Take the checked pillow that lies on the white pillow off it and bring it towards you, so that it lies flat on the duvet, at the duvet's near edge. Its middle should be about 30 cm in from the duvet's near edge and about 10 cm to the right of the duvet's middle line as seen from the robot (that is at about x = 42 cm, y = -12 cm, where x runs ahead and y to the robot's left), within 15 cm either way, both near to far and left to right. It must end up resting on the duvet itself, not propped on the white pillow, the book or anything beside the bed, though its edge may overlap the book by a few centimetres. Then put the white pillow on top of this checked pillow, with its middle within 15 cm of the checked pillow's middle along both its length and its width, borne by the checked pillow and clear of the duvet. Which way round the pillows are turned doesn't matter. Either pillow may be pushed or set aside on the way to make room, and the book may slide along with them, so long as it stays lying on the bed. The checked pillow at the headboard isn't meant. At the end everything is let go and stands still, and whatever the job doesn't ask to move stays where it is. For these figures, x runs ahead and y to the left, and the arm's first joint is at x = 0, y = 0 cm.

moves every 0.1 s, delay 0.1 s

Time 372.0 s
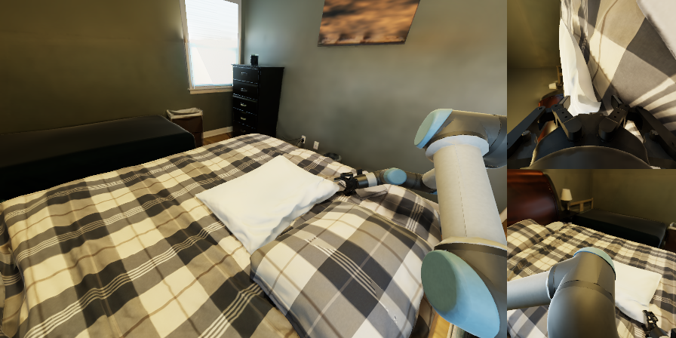C530 R616654466410541514541591493085

R488504501
R489504501
R489504501
R489503500
R490503500
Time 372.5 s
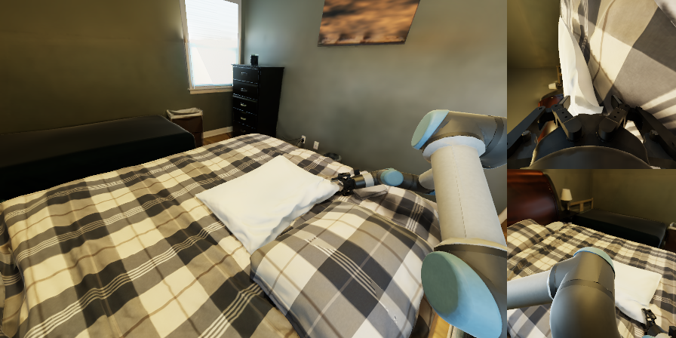C530 R614655467410541514541591493085

R491503500
R491503500
R492502500
R492502500
R493502500
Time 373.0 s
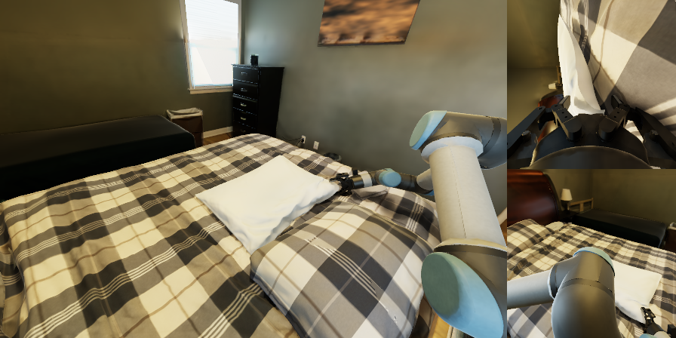C530 R612655467410541514541591493085

R493502500
R493502500
R493502500
R493502500
R494502500
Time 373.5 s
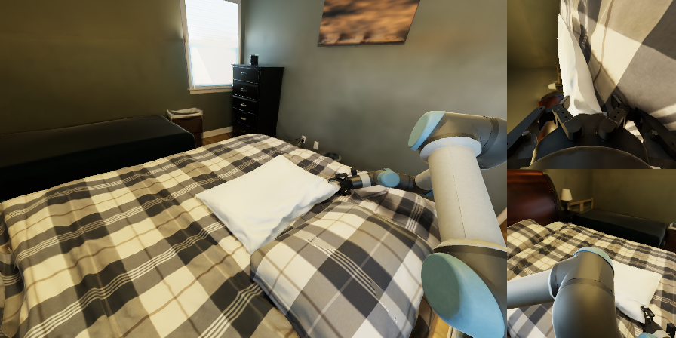C530 R610656467410541514541591493085

R494502500
R494502500
R494502500
R494502499
R494502499500500501460
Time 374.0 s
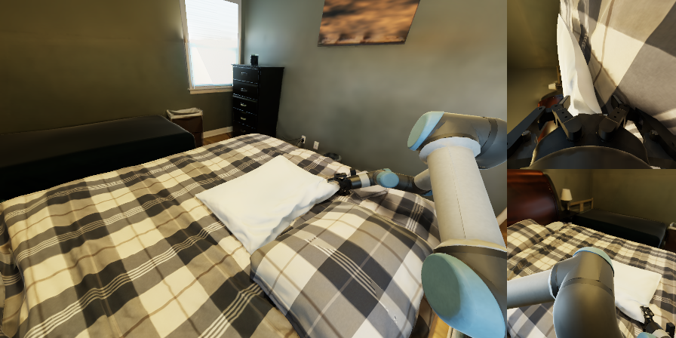C530 R610656467410541514541591494085

R495502499500500501460
R495502499500500501460
R496502498
R496502498500500500460
R497501499500500500460
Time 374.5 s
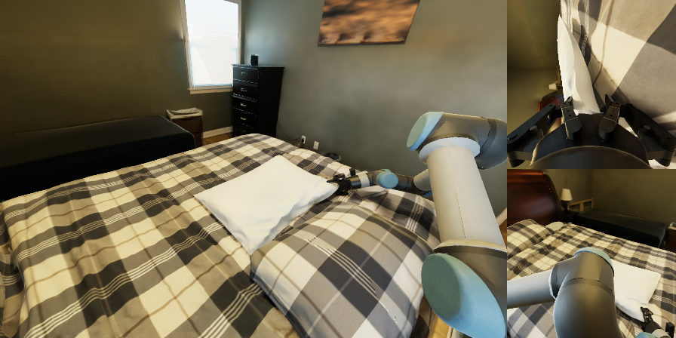C530 R609656467410541515540591494047

R498500499500500500460
R499500499500500500460
R499500499500500500460
R500500500500500500461
R500500500499500500461
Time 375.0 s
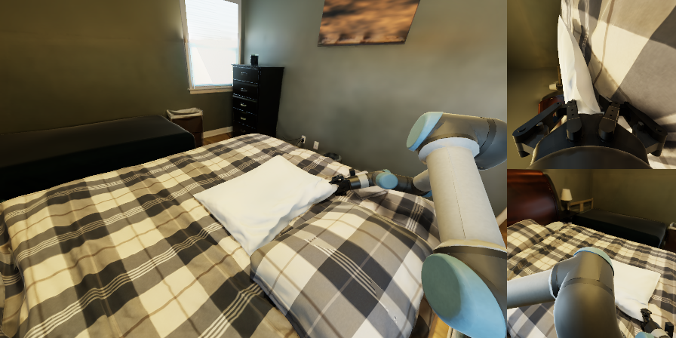C530 R608656467410540515540592494039

R500500500499499500461
hold
hold
hold
hold
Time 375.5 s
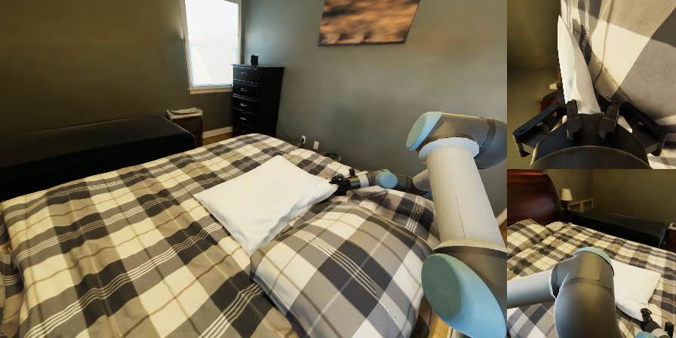C530 R608656467410540514540592493038

hold
hold
hold
hold
R499495500501501501490
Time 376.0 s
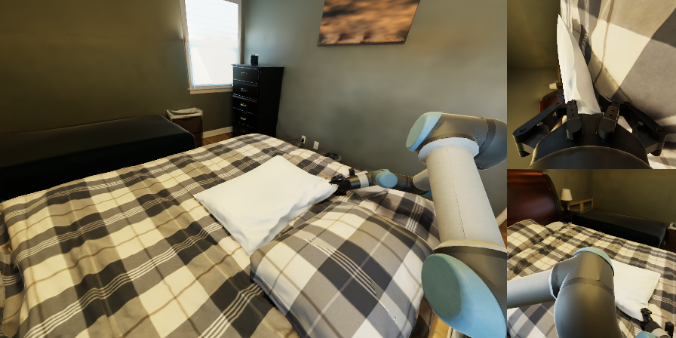C530 R608656467410540514540592493038

R497489500501501502490
R496483501501501504490
R494478502501500505490
R494473503501500505490
R493470504501500506490
R493468505501501506490
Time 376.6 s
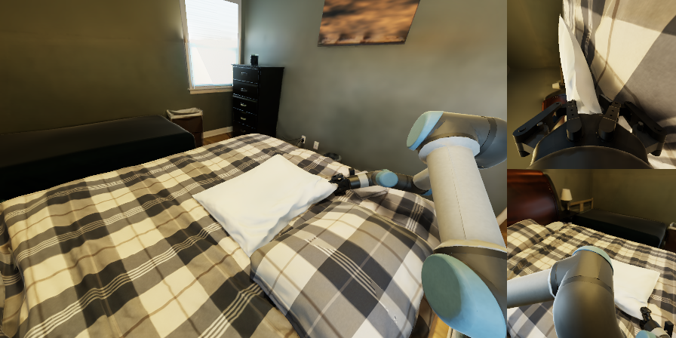C530 R607653466408537513536593493038

R494466505501501506490
R495471505501501505490
R495471503502501504490
R494471501502501504490
R494470500502501504490
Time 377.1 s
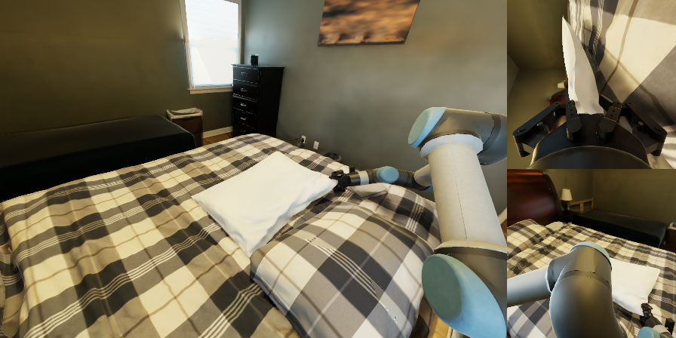C530 R605647467406533514532595492038

R493469499502501505490
R492469498501501505490
R492468497501501505490
R492468497501501505490
R492468497501501505490
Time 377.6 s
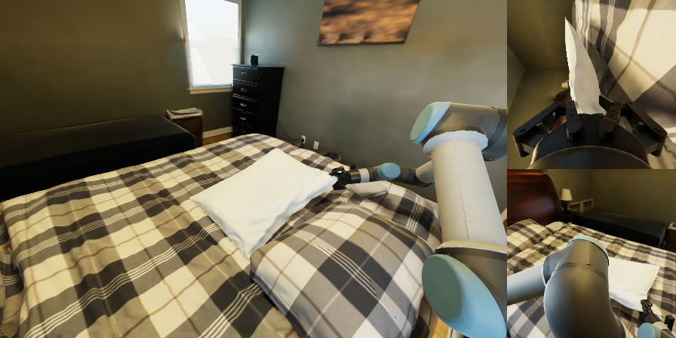C530 R602640465405528514527596493039

R494473498501501504490
R494473497501501504490
R494473496502501504490
R493472494502501504490
R492471493502501504490
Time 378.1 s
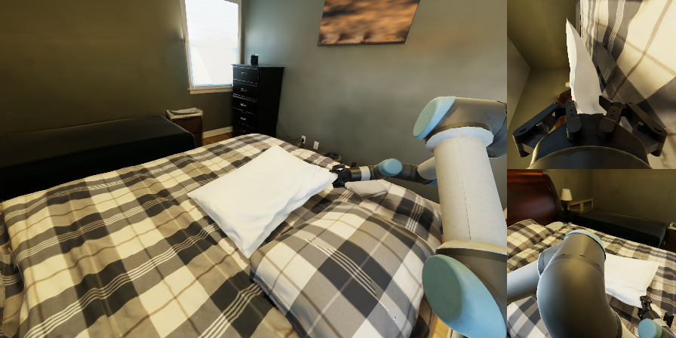C530 R600635463404525514524597493039

R492471493501501504490
R492470492501501504490
R492470492501501504490
R491470492501501504490
R493475494501501503490
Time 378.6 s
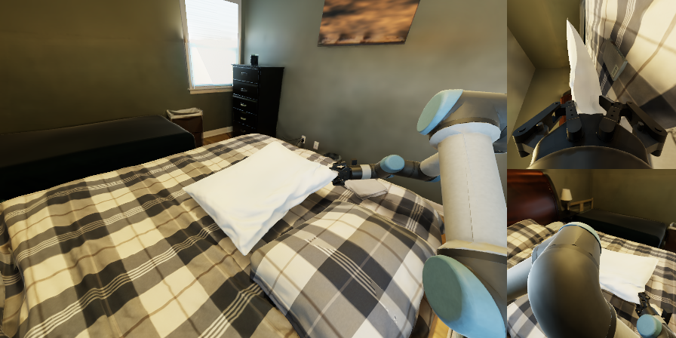C530 R598628460403521514520598493039

R494476493501501503490
R494476492501501503490
R494475491502501504490
R493474490502501504490
R493473489502501504490
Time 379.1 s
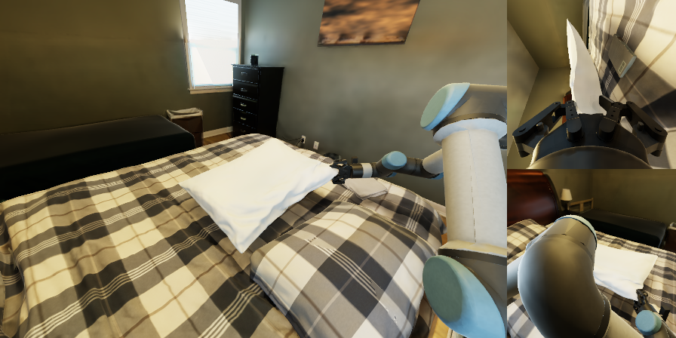C530 R595623457403518514517598493039

R493473488502501504490
R493473488501501504490
R492473488501501504490
R494477491501501503490
R494478490501501502490
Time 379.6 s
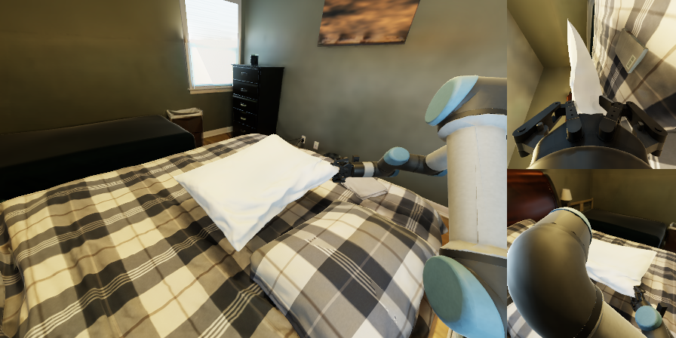C530 R593618453402514514513599493039

R495479489501501502490
R495478487501501502490
R494477486502501503490
R494477485502501503490
R494477485502501503490
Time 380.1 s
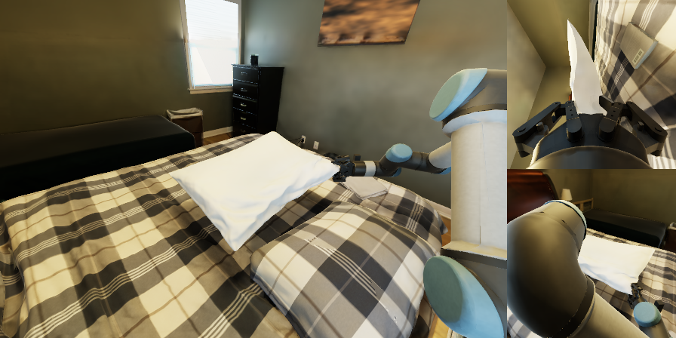C530 R591613448402512514511599494039

R494477484501502503490
R494477484501502503490
R496480488501502503490
R496481488501501502490
R496481488501501502490
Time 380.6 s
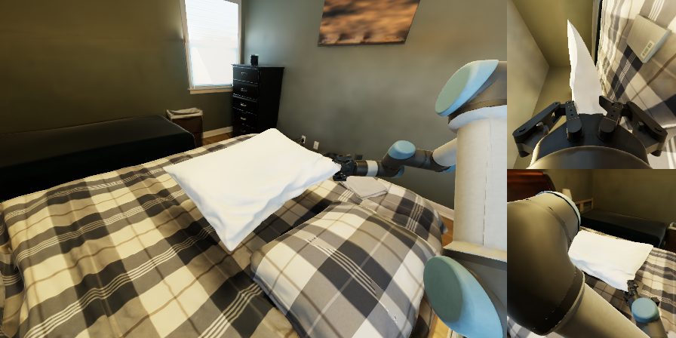C530 R589609443401509515508600494039

R496480487501501502490
R495479485501501503490
R495478485501501503490
R495478484502501503490
R495478484502501503490
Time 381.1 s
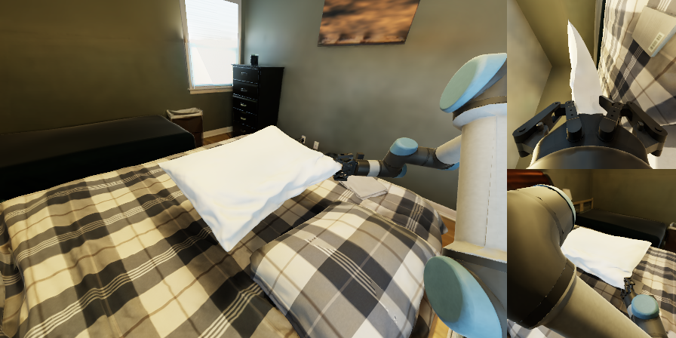C530 R587604438401506514505600494039

R495478484502502503490
R497482488
R498486492
R500489496
R501492499
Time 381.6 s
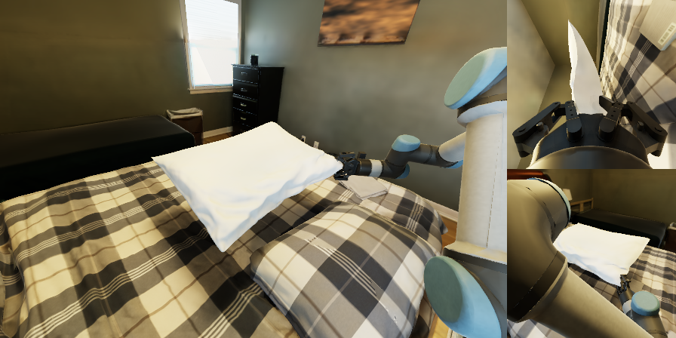C530 R586601434401504515503600496039

R502493501
R502494501
R502495502
R502496501
R501498501
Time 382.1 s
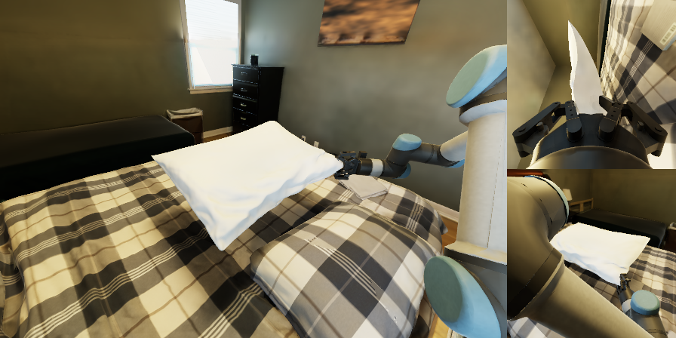C530 R586599434401503516503600496039

hold
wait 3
R506502498
R525504494499499499490
R553507486499498498490
R584510474499497497490
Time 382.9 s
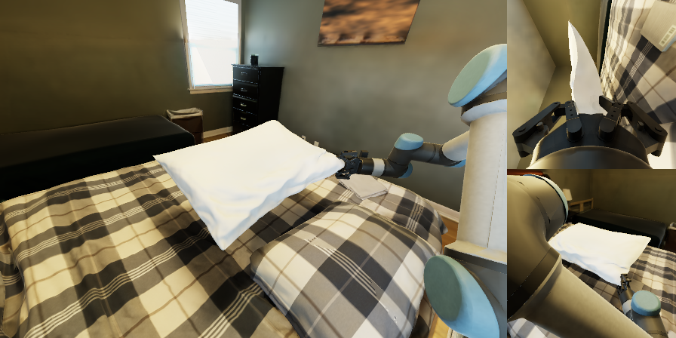C530 R589599434401504516503600496039

R614513460500496496490
R596511464500496497490
R611512450500496497490
R622513435499495497490
R599511445499496498490
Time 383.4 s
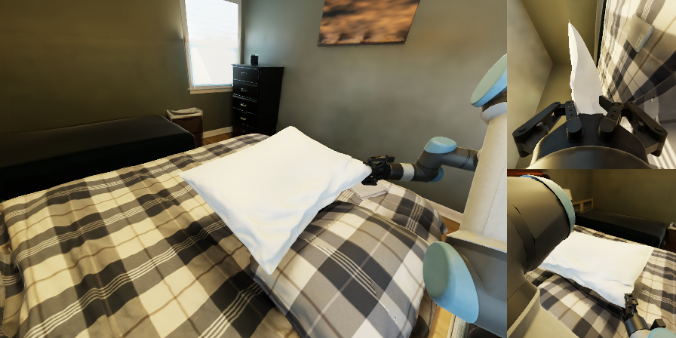C530 R620602423401508513507600497039

R609511430499496498490
R612511418499495498490
R588509431499496499490
R589508422499496499490
R583507420499496500490
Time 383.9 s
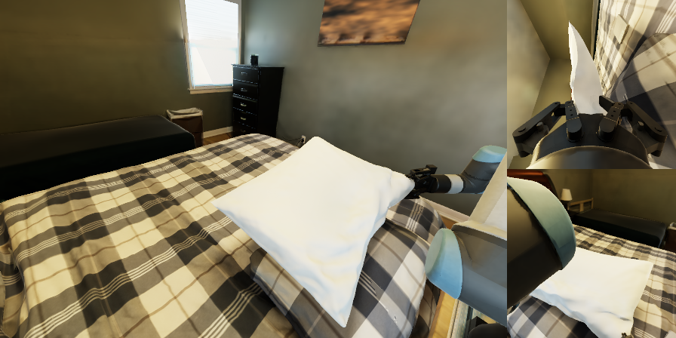C530 R653604402401511508511599497039

R575506422499496500490
R560505434499497500490
R539504453
R522503471
R511502484
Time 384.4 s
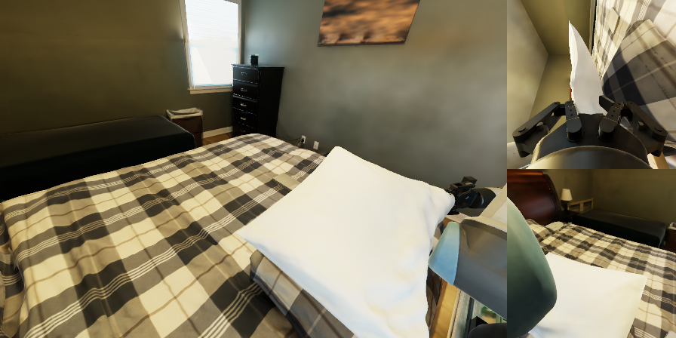C530 R671606383401512505512599496039

R504501492
R501501496
R500501498
hold
hold
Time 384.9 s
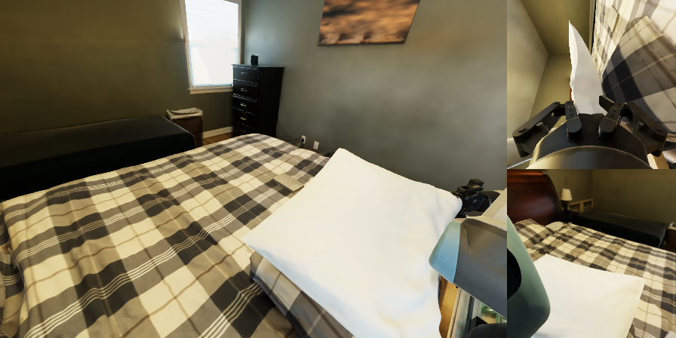C530 R673606381401512505512599496039

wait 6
R504503503
R508506505
R511508506
R513509507
R511508506
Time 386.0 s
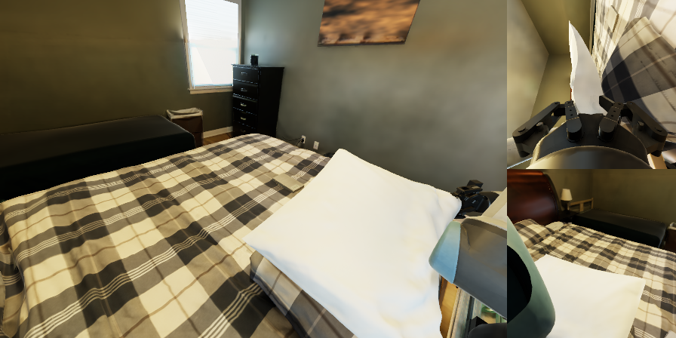C530 R674607382401511505511599496039

R510509505
R508510503
R507510503
R506511502500500499490
R506511502
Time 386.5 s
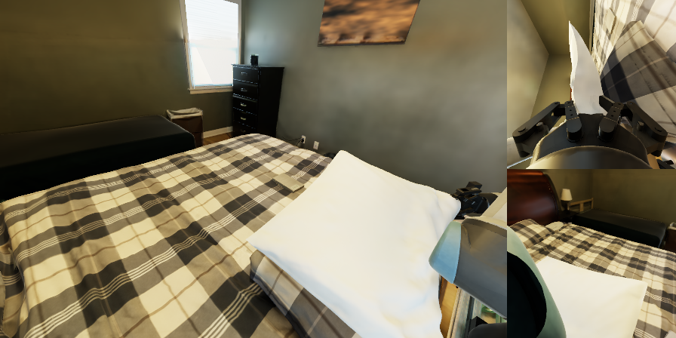C530 R677610384401511505511599496039

R505510501501500498490
R505509501
R504508501
R503508500500500498490
R502508500
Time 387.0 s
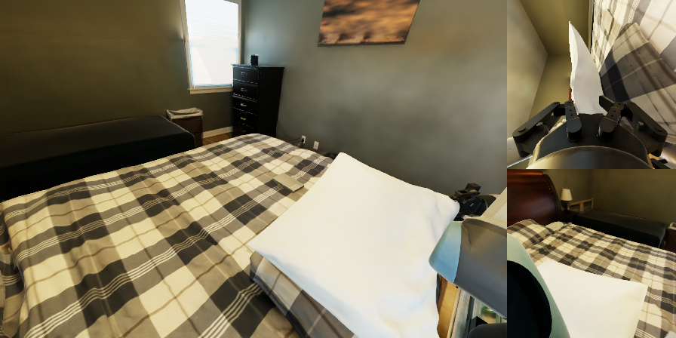C530 R678613384401512505512599496039

R502507500500500498490
R501507499
R501506499
R501506499501500498490
R501506499
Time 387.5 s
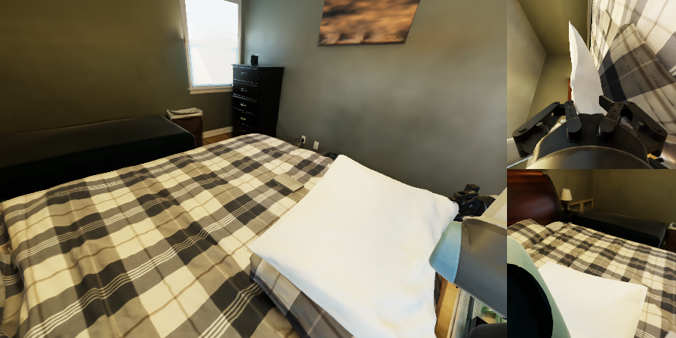C530 R678614384401513505513599496039

R501506499
R501506499
R501506499
R501506499500499498490
R501506499
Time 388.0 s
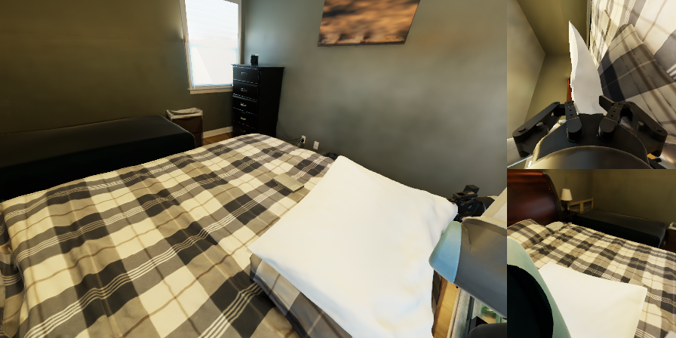C530 R678616384401514505514599497039

R501506499
R501506499
R501506499
R501505499
R501504499
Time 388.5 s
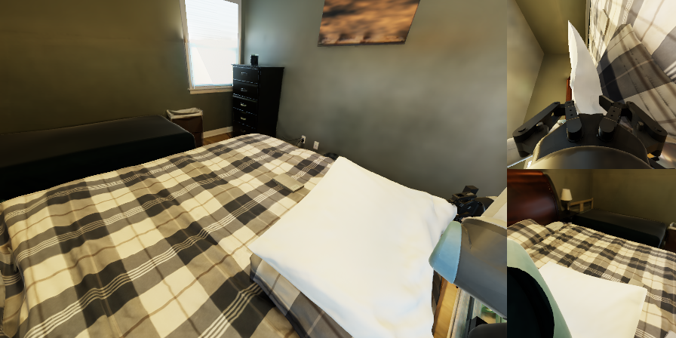C530 R678617384401515505515599496039

R500503499
R500502499
hold
hold
hold
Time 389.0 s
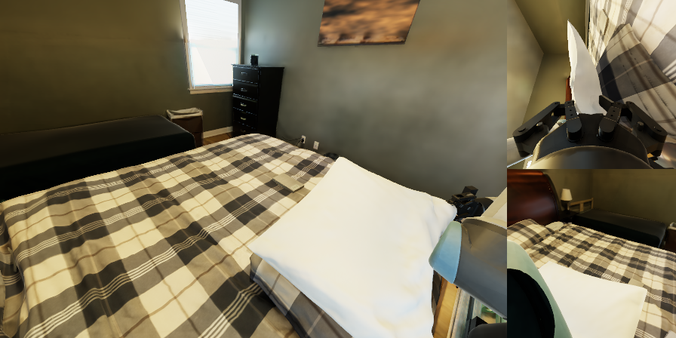C530 R678618384401516504516599497039

hold
hold
hold
R500499500501501500540
R500499500501501500540
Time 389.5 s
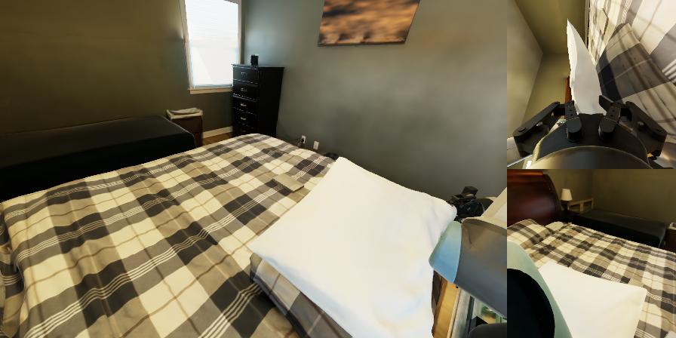C530 R678618384401516504516599497039

R501499501501501500540
R501499501500500499540
R502499501500500499540
R502499500500500499530
R501499500500500500515
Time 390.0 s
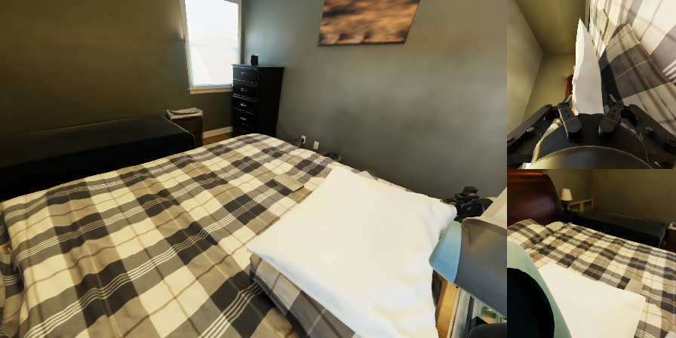C530 R678618384401516505516599497078

R501499500500500500506
R501500500500500500506
hold
hold
hold
